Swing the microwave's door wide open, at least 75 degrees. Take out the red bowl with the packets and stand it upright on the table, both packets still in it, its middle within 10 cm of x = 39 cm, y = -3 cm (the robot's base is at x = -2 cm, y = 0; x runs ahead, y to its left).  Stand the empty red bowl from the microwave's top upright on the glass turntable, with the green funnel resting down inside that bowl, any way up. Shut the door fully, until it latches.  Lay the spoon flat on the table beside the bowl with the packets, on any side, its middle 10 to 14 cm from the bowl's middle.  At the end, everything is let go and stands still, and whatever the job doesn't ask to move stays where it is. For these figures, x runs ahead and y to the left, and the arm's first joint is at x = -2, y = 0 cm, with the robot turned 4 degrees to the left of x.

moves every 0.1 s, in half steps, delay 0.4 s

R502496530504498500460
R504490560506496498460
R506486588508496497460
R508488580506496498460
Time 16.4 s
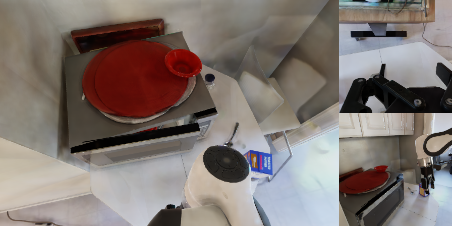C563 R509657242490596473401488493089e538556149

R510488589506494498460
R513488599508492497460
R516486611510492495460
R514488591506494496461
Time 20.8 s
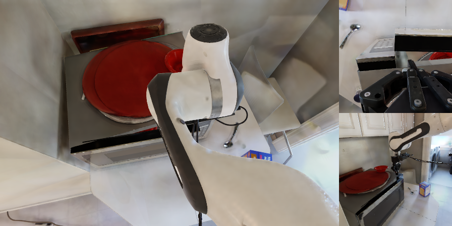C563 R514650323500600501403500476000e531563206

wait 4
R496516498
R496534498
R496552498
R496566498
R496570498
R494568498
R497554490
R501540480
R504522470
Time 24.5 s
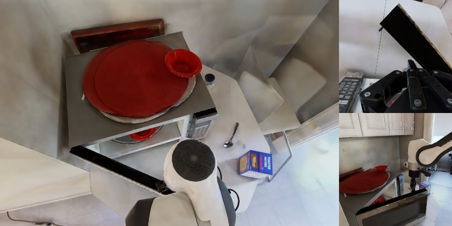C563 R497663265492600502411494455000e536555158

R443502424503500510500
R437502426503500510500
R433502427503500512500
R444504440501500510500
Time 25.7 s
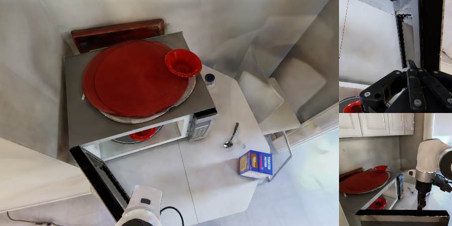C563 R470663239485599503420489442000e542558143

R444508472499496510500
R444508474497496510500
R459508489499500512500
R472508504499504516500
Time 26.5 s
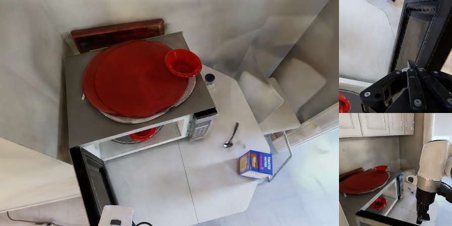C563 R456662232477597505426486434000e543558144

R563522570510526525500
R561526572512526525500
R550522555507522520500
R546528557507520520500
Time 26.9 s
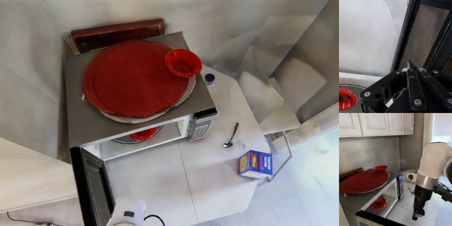C563 R460664241468594512422482440000e544558145

R540534561507522520500
R543542571510524521500e495484577
R534542558505520518500
R536544560505520516500
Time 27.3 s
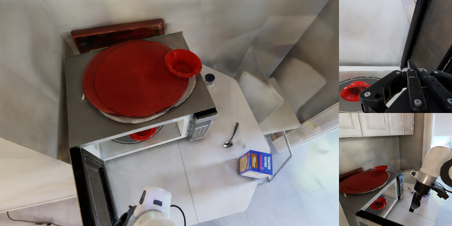C563 R467666251461589522418477447000e545557148

R539544567507522518500
R542542577509524519500
R535538568507520514500
R535540574507520512500
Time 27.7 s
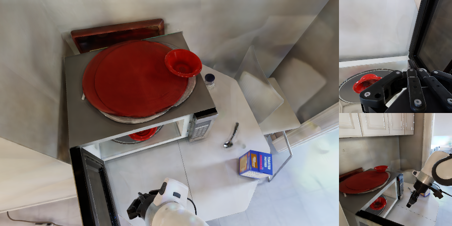C563 R473669261455584531416471454000e546556157

R536538580509522513500
R543540591511526517500
R536534582511522513500e432498559
R532536590511522513500
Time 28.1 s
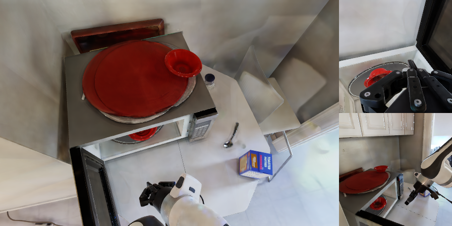C563 R479674271450577540415464462000e546555170

R531536594511524513500
R533542598511528515500
R530538584509524511500
R522540589507526510500
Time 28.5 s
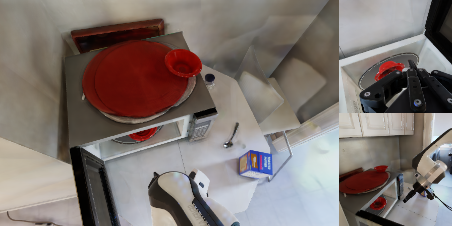C563 R484677280449571548414460468000e541555177

R513538593505528508500
R505538600505530508500
R504536588504526504500
R502534582504524502500
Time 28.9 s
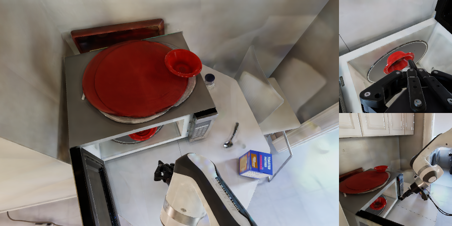C563 R487681291450565557414455476000e532556185

R501530574502522500500
R499524566502520500500
R496520556502518500500
R495518546500516500500
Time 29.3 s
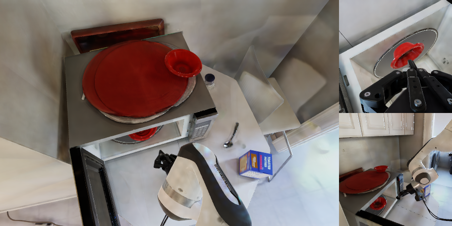C563 R486686303455563564413453486000e523559193

R495516536500514500500
R496514530500514500500
R498512526500514500500
R498512524500512498500
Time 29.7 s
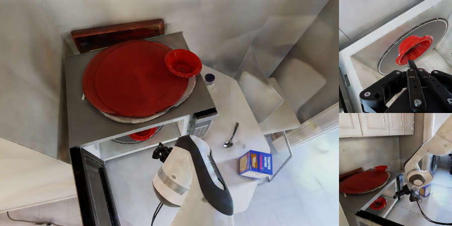C563 R485687310459562567413452491000e517561198

R500512524500512498500
R501510520498510498500
R505508514498510496500
R507506510498508498500
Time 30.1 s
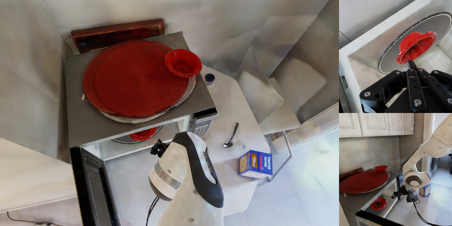C563 R484689313461561569413452494000e514563200

R506504506498508498500
R506504504498508498500
R506504502498508500500
R504502502
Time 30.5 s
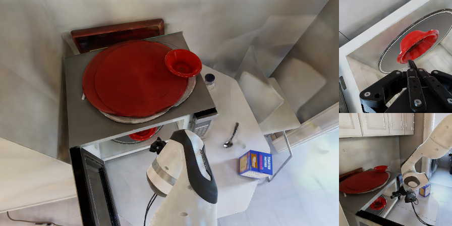C563 R484689316463561570412452495000e512565202

R504502502
R504500502
R504500502
hold
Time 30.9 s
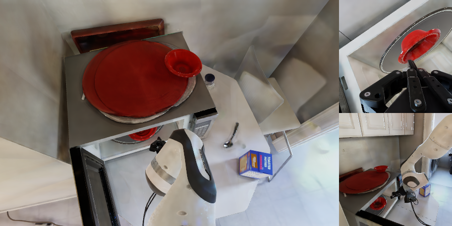C563 R484690316464562570412452497000e511565202

hold
hold
hold
hold
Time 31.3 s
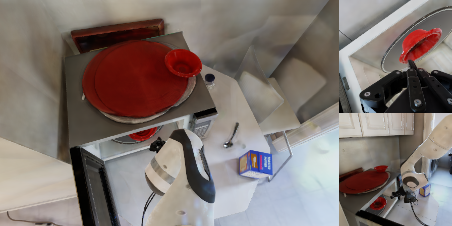C563 R484690316465562570412452499000e511565202

R494514526504500500540
R490528553506500500540
R487536567508500499540
R484548581510500501538
R484554585510502501529
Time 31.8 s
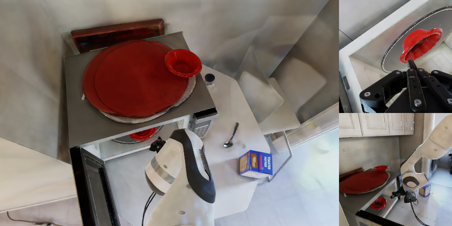C563 R484690317466562571412453498006e509566203

R486554583510502501521e434570555
R491540565506502502512e447556540
R490536555
R485528545
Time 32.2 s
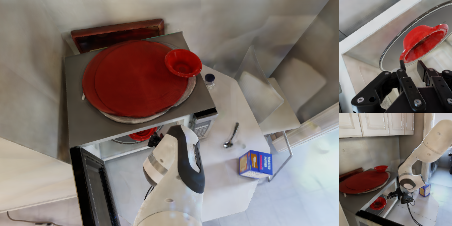C563 R482695326466559573411454496042e503572208

R481524541502500506500
R483522537501500508500
R486520531501500508500
R490518529501502508500e475530512
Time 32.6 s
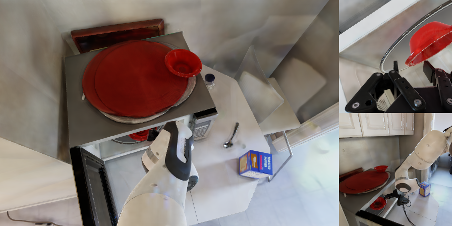C563 R481700333468558575411456496050e498578213

R492516527501502508500e475530510
R492514525501502508500
R487516521498500506500
R487514517498500506500
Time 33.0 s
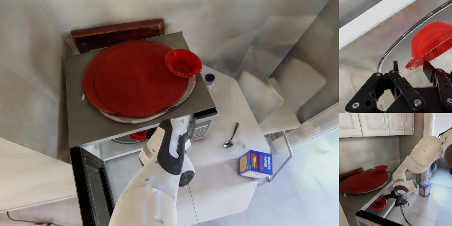C563 R479702337467557575411456495050e494582215

R491510513498500506500
R495506508498500506500
R496504506499500508500
R496502504499502508500
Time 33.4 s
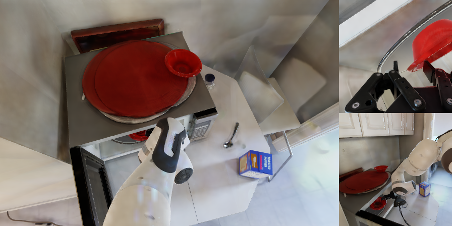C563 R478704339468557576411456495050e492585216

R498502504498500506500
hold
R498502500498498502460
R498500500500498500460
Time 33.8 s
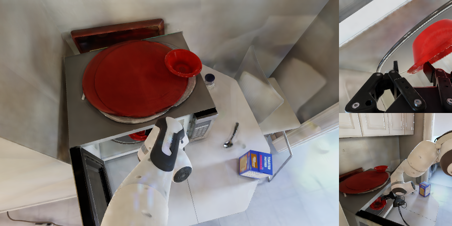C563 R478705340467556576411454495050e491586217

R500500500500498500460
R500500500500500500462
R502500500500500500471
R502500500500500500480
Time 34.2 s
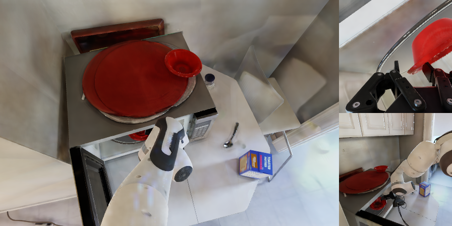C563 R478705340466556575412453496038e491587217

R502500500500500500482
R502500500500500500482
R502500500500500500482
hold
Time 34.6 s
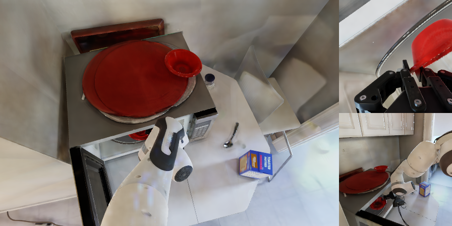C563 R478705341466556575412453495018e491586217

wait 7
R503484486
R506466474
R514462445500492500490
R522458418500484500490
R519462423500486500490
R522466410502482502490
R521472400502478502490
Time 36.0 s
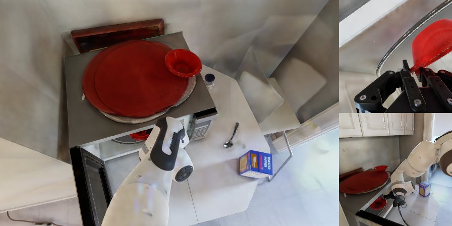C563 R479704339465557575412453494018e493584216

R522476388502472502490e552432448
R519478406502478502490e543444455
R521476404504478502490
R519478400504478502490
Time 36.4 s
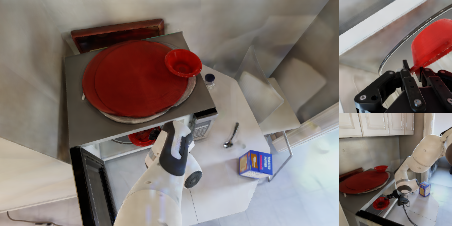C563 R482702330460557571412453488018e497578213

R524478390504474502490
R520478408504480502490
R532478414504484502490
R540480415504488502490
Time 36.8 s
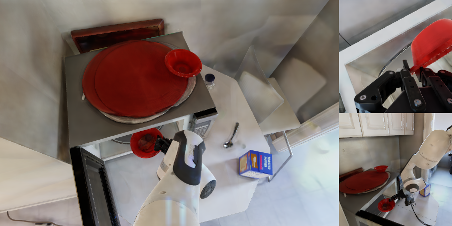C563 R486702317451558565415453477018e503572208

R552484410504488502490
R543484427504492504490
R554486438504500504490
R566488447506506504490
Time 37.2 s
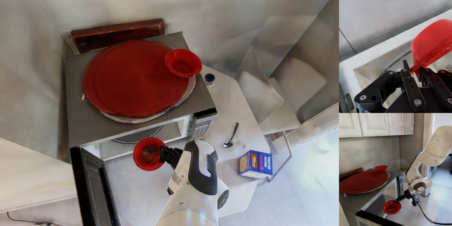C563 R491702306446558561416453471018e509567205

R579492448506508504490
R563492459506506504490
R570494463506510504490
R574496467506514502490
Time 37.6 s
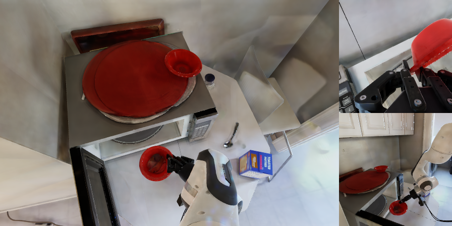C563 R499703298446558561416453471018e514565203

R586500466504516502490
R568496473506514502490
R572496473506514502490
R576498473506516502490
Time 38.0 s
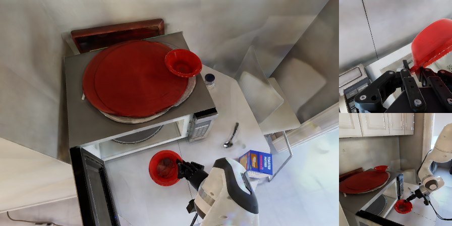C563 R508704294449558563415453475018e517564203

R586502470506518502490
R570500475506516502490
R574502475506516500490e534494500
R578506474506516500490e530498504
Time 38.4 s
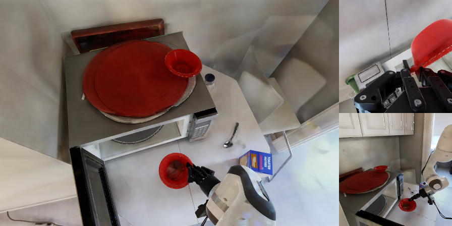C563 R520706291453558567414453481018e520563204

R588508472506518500490
R570506475504514500490
R574510475504516498490
R578512474504516498490
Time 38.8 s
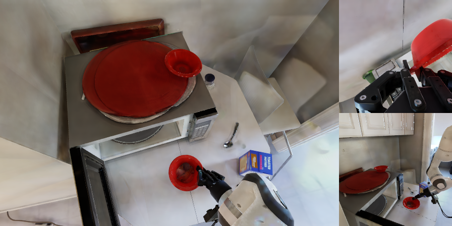C563 R531707288459558570413452488018e523563205

R590516472504518498490
R576514475504514498490
R580518472502514496490
R582522472502514496490
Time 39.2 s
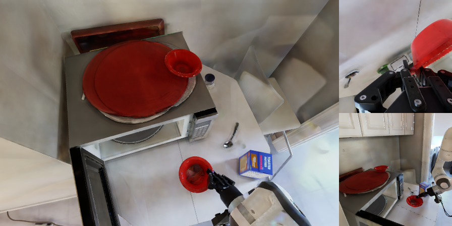C563 R541708286464557574413452495018e527564206

R584524472502516496490
R572522475502514496490
R555534480502510496490
R537540487502506498490
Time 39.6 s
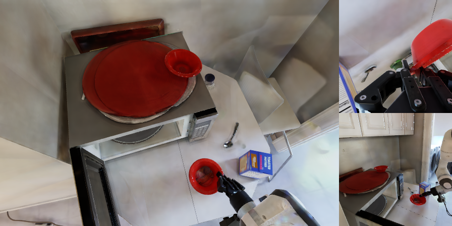C563 R553710283470557577412452502018e528566210

R528544492502504498490e494544557
R524546496502504496490e494544555
R524540502502506494490
R525532506504506494490
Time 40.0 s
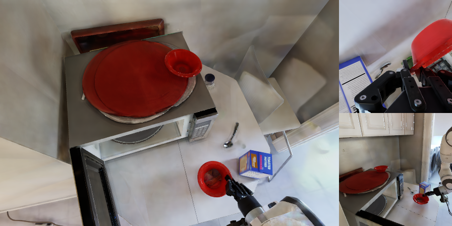C563 R561715279474556578413451506018e528570216

R523526506504506494490
R523524506504504494490
R522522504504506494490
R522522504504506494490
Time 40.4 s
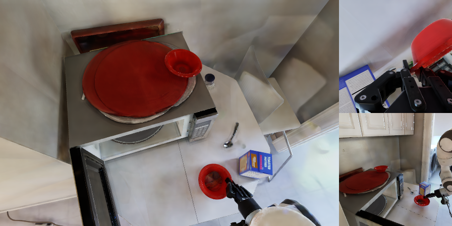C563 R562720278474557578413450507018e528574221

R521516507506506494490
R519510507506504494490
R519504507505504492490
R519500507505504492490
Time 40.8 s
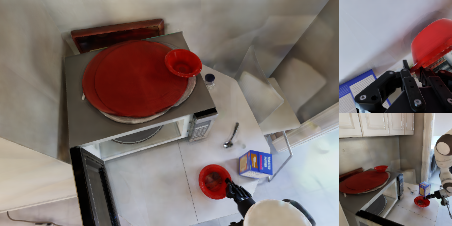C563 R562723278474557578414450508018e527577225

R519498507506504494490
R517498507506504494490
R514500505504504494490
R510500501
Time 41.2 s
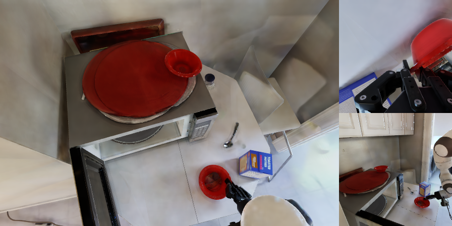C563 R563724278474557578413451508018e527579227

R504502500
hold
hold
hold
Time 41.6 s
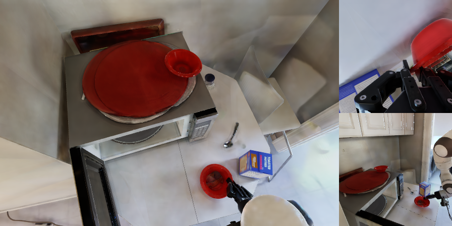C563 R565724279477556580412453508018e527579227

hold
hold
R500498500500500500526
R500498500500500500526
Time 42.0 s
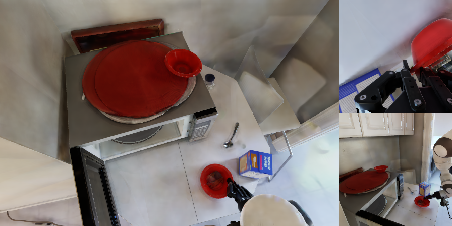C563 R565724279478556580412453508018e527579227

R500498500500500500526
R500498500500500500518
R500498500500500500509
hold
hold
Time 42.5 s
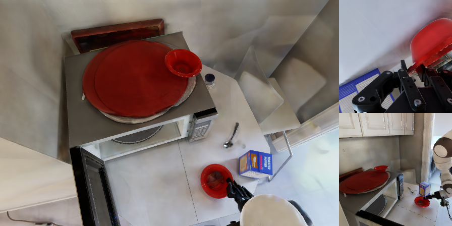C563 R565724279478556580412453508034e527579227

hold
hold
hold
hold
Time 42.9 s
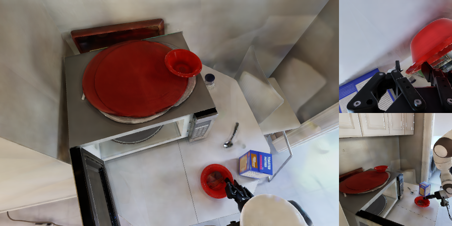C563 R565724279478556580412453508044e528578226

hold
R508474471
R518450441500498500500
R513408453502484496500
R501372480506472494500
R484348525507460489500
R470338554509454487500
R465338571509450487500
R467340578509450487500
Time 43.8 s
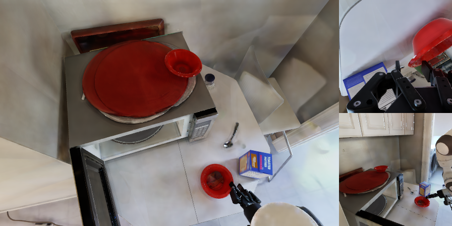C563 R570717273475558578410456504044e530572219

R472350586509452487500
R476358592509452487500
R478388592507456487500
R482420587503460488500
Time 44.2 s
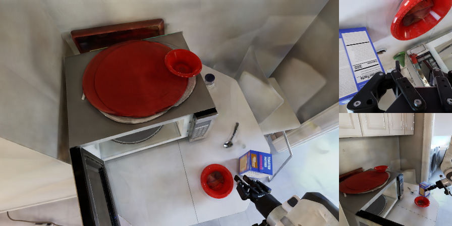C563 R566693283459558570409465476044e540559196

R482452579499464488500
R478482582495462486500
R480506586491462483500e410540639
R482522591489462481500e414554650
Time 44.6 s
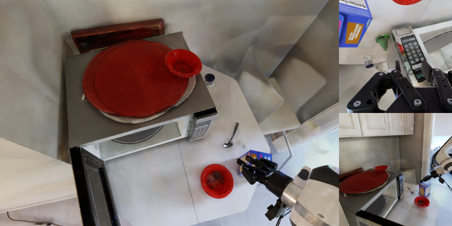C563 R565673297448554566415474454044e545557187

R485538595489462481500
R489548595489462483500
R491552597491462483500
R495550577493470486500
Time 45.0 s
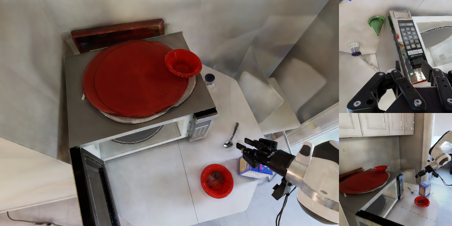C563 R561668310441556558423481439044e538560199

R495556577495470486500
R494562579497468486500
R490564589499464486500
R493554571499472490500
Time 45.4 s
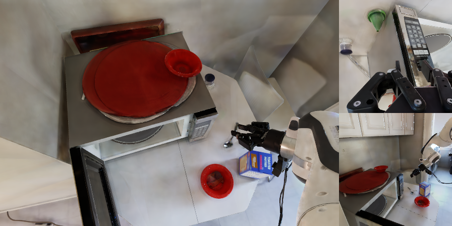C563 R559671321437560549431485429044e533567213

R491566567497472490500
R491574565499470490500
R489582571501466490500e528600580
R490570559499472492500e527586566
